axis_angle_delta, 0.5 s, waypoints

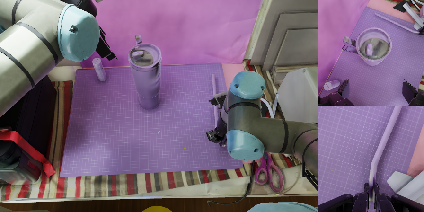R 364 -222 42, 0 0 -100, 32 -95 0, 9. L 504 119 338, 13 -27 -95, -91 -42 -1, 87. Camera 8 -32 843, 52 2 -85, 0 -100 -2

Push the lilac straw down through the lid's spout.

right position: 3.4 4.0 14.6; rotation: 0.32 -0.40 -0.86 41.1; gripper: 0.0
left position: 0.0 0.0 0.0; rotation: 0.83 -0.47 -0.31 0.1; gripper: 8.8
